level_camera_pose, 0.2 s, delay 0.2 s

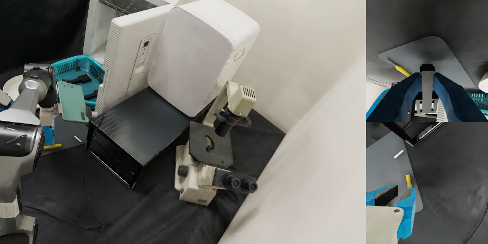R -190 815 611, 6 98 17, 29 15 -94, 23. L -312 829 665, 68 73 -4, -15 19 97, 15. Camera 879, 25 67 70, 94 -35 0
R452704403506598517529515406023 L422707416568573496485519597015

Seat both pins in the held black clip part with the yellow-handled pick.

R452703402503598520444518419024 L422707417568573496485519597010
